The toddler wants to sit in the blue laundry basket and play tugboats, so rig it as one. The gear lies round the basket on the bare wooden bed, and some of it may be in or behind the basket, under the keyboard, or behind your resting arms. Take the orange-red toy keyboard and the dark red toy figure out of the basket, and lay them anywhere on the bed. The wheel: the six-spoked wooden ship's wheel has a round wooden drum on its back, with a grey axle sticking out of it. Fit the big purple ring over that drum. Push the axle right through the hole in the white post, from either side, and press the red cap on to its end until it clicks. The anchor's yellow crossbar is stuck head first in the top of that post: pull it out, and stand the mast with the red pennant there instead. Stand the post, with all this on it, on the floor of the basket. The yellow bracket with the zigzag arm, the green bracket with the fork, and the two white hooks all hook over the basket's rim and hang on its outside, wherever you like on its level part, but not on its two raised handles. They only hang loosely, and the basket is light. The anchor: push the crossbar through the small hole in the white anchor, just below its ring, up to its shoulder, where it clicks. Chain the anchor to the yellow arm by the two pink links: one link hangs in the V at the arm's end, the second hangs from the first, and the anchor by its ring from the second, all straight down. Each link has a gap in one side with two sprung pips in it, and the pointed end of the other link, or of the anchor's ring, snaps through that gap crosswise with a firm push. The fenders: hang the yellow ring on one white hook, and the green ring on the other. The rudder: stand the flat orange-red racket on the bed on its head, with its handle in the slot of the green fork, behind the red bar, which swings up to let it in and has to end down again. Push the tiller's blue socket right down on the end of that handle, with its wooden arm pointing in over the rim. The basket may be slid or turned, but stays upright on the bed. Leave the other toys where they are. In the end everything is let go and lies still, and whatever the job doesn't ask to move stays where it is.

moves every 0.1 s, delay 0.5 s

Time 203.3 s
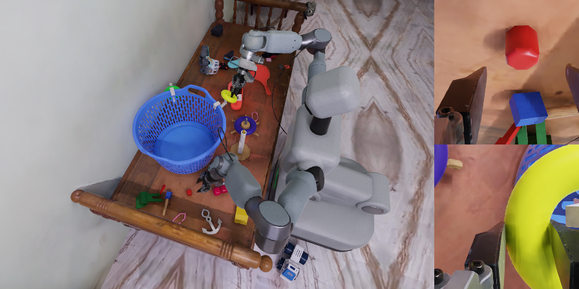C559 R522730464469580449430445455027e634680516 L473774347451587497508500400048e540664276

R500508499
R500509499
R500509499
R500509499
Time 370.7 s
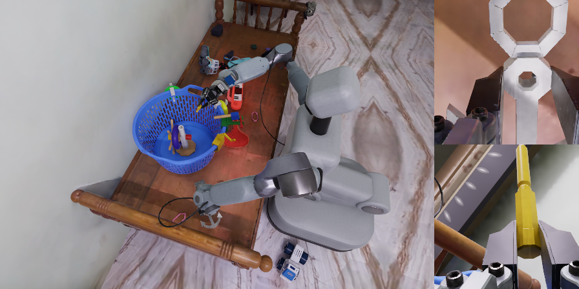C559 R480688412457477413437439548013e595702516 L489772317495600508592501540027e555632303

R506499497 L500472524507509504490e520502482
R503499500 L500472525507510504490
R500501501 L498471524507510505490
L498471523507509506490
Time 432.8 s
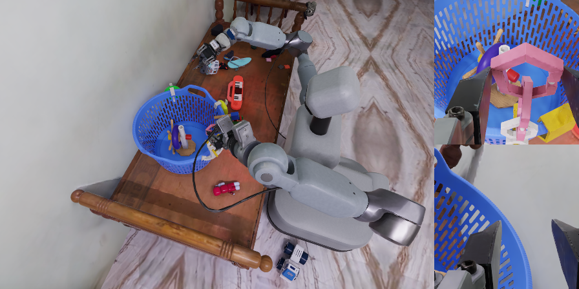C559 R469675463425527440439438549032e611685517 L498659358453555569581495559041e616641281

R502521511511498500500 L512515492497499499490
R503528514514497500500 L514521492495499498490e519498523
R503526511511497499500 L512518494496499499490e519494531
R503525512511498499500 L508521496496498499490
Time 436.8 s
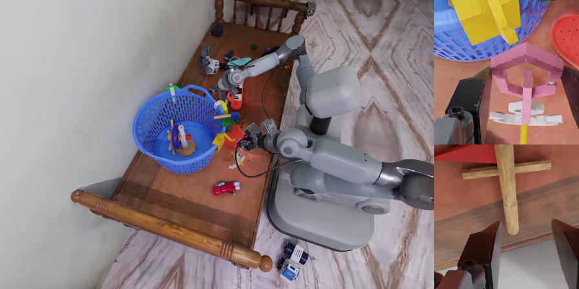C559 R480775515437572528446485417032e609691518 L526710378452574547575506566041e641642301

R501506501 Le497500495
R501503500 Le497500495
hold
hold
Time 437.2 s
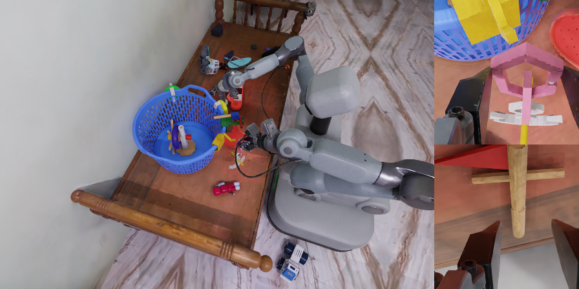C559 R480777516437571531447489416032e609692518 L526710378453575547575506566041e640642300

hold
hold
hold
hold
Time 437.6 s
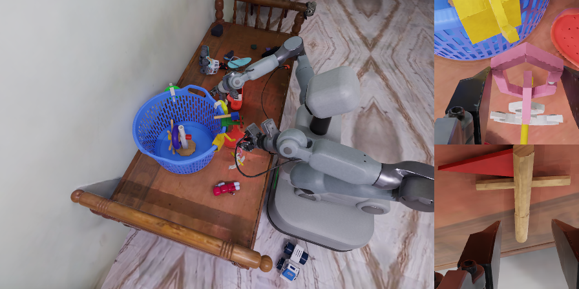C559 R480778516437571531447490416032e608692518 L526710378453575547575506566041e640641299

hold
L498500502
L495501503
L493500503
L492499504
L492499504
L495499502
L495500502e492496496
L493500503e489495496
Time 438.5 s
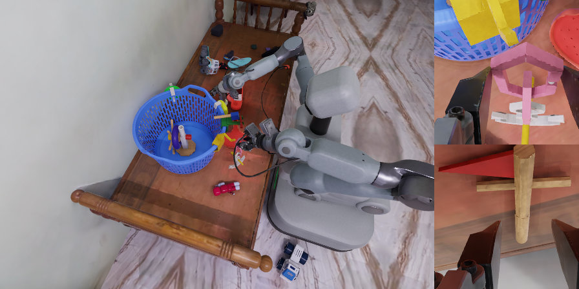C559 R480778516437571531447490416032e608692518 L525711379453575547575506566041e638640300

L494501505
L494501504
L493501503
L493502503
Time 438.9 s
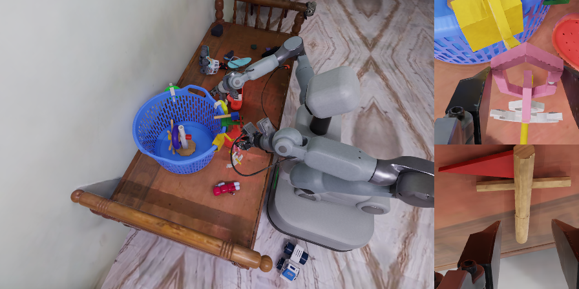C559 R480778516437571531447490416032e608692518 L523711380453575546575506566041e635638301

L494503503e488495496
L495504502e487496494
L496505503
L496506503
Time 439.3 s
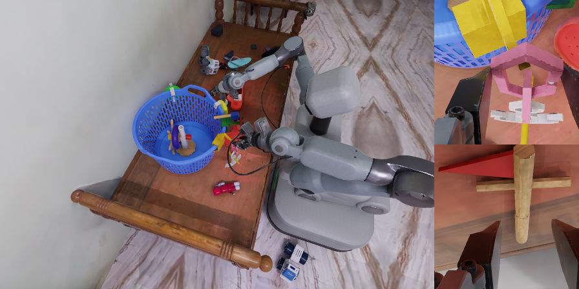C559 R480778516437571531447490416032e608692518 L521713381453575547575506566041e631636301

L497503502
L498504501e492499495
L498505501e491499493
L499507502
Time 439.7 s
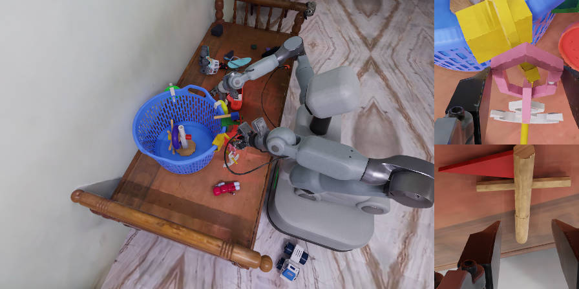C559 R480778516437571531447490416032e608692518 L518714382453575547575506566041e628634300

L498507501
L499507501
L500500500
L500500500500500500490
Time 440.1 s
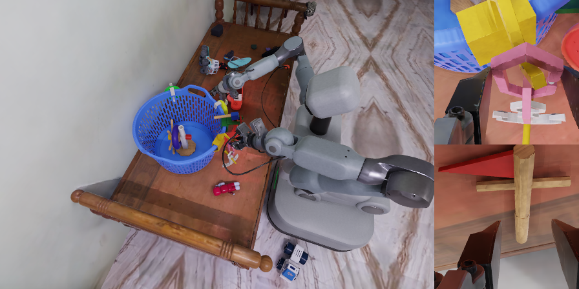C559 R480778516437571531447490416032e608692518 L517716383453575547575506566041e625633299

hold
hold
hold
hold
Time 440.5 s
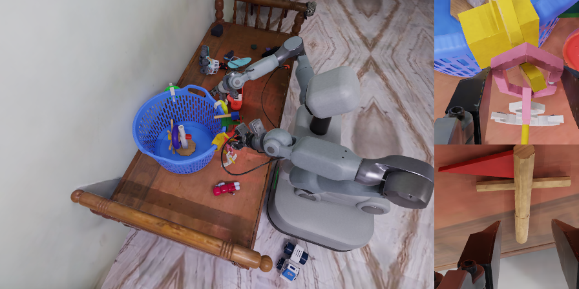C559 R480778516437571531447490416032e608692518 L516717383452574547575506566041e623632299

L502503499500500500514
L504505498500500500514
L503504498500500500514
L500499499500500500506e498502495
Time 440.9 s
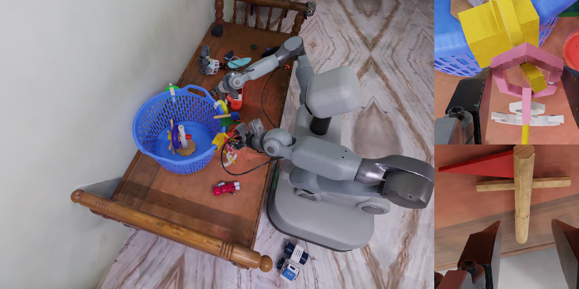C559 R480778516437571531447490416032e608692518 L516717383452574547575507566041e623632299

L499498500
L499498500
hold
hold
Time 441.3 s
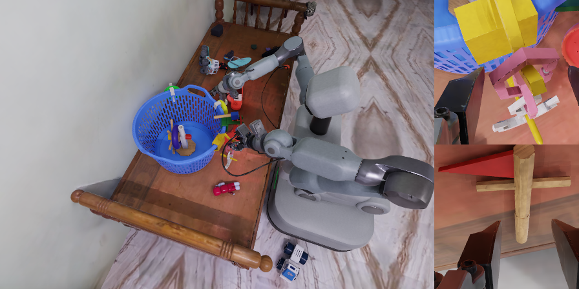C559 R480778516437571531447490416032e608692518 L517718383452574547575506566054e623632299

hold
hold
hold
hold
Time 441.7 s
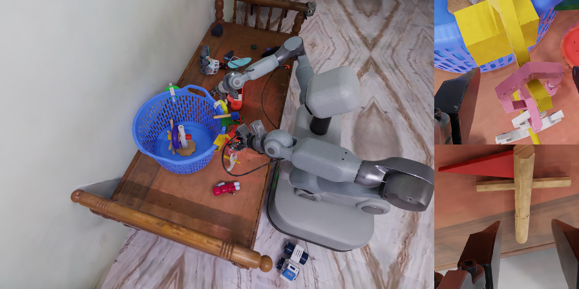C559 R480778516437571531447490416032e608692518 L517718383452574547575506566056e623633298

hold
hold
hold
hold
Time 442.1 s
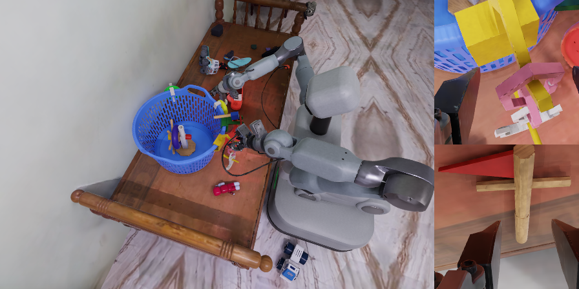C559 R480778516437571531447490416032e608692518 L517718383452574547575506566056e623633298

R490507505501500500500
R481514510
R480518514501501500500
R483517515
R486515512501502499500
R489512509
R491509507
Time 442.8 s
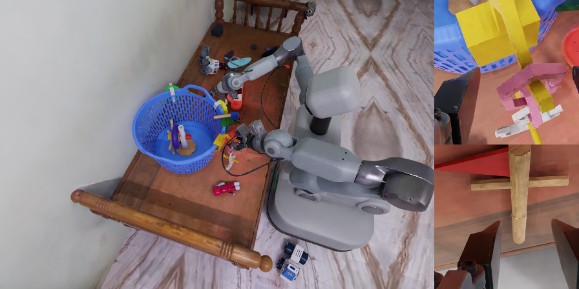C559 R476781517436571531448490415032e604692518 L517718383452574547575506566056e623633298

R493508506
R494507505
R495506503
R495505503
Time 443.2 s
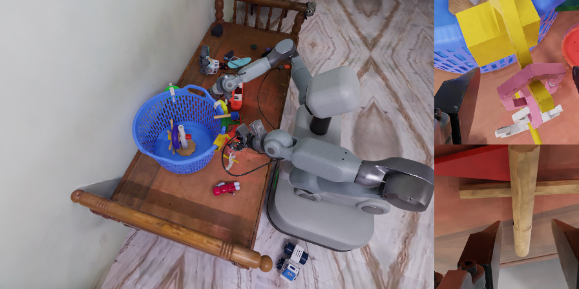C559 R470787521437571533446491416032e597694516 L517718383452574547575506566056e623633298

R495505503
R496504503
R498503502500500500492
R499502501500500500492
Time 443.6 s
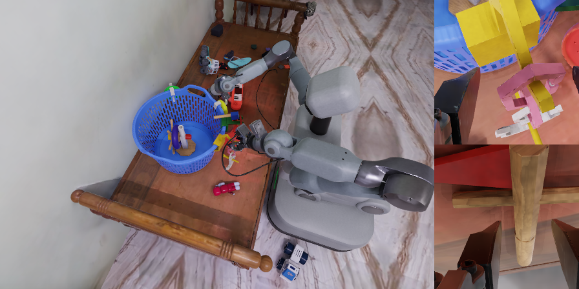C559 R468790523438571533446491416032e594695515 L517718383452574547575506566056e623633298

R499501500500500500471
R499501500500500500475
R499501500500500500486
R500500500500500500488
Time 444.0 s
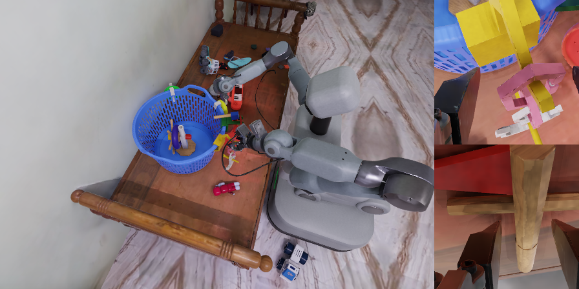C559 R466791524437571533446491416030e592696514 L517718383452574547575506566056e623633298

R500500500500500500488
R500500500500500500488
hold
hold
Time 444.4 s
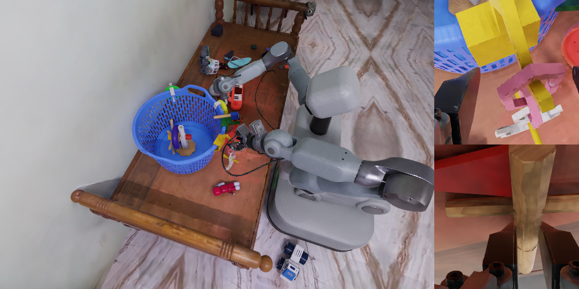C559 R466791524437571533446491416013e592695514 L517718383452574547575506566056e624633297

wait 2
R500486500 L504493496
R500471500 L508487492
R498466500 L508484493
R498466498498502502490 L508485493
R500465497496504501490 L508484492
R498461497496504502490 L508483491e523513502
R498473498498503502490 L505488495e521507509
R500475498497504501490 L501495497
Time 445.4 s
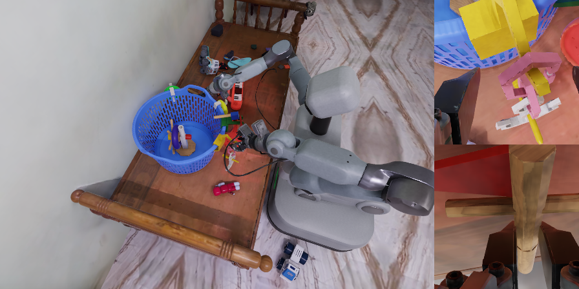C559 R466783524438571533446491416013e594693515 L520714380452574547575506566056e628636295

R500469496495505501490
R497459496495506503490
R498473498497504502490 Le506498510
R499474498496504501490 Le507498511
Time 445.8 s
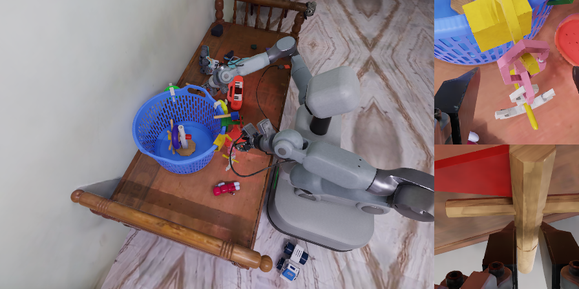C559 R466770523439572533441486421013e597689515 L523708377452574547575506566056e634641294

R501469497495506501490
R496458497495506503490
R497473497497503502490
R498473498497504501490
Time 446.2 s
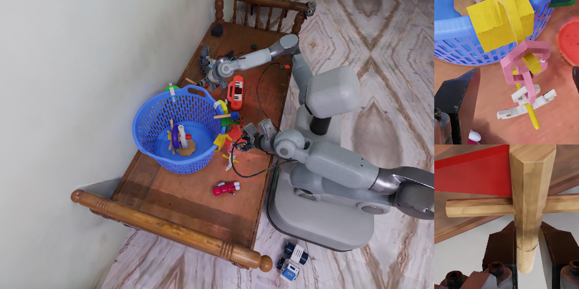C559 R466758521439572533436480425013e599686515 L523708377452574547575506566056e636641295

R500469496495506501490
R496458496495506503490
R498473499497504502490
R498474498497504501490
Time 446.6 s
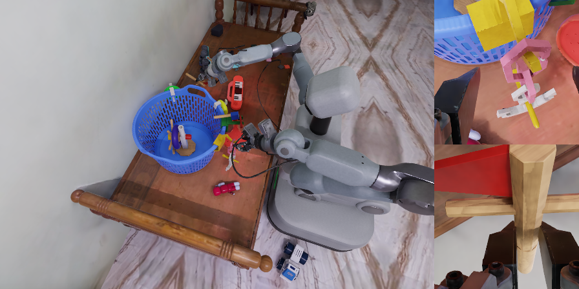C559 R466747520440573532432474432013e599683514 L523708377452574547575506566056e637641297

R500469496495506501490
R496458495494506503490 Le503499505
R498472498496504502490 Le503499505
R498474495496505501490
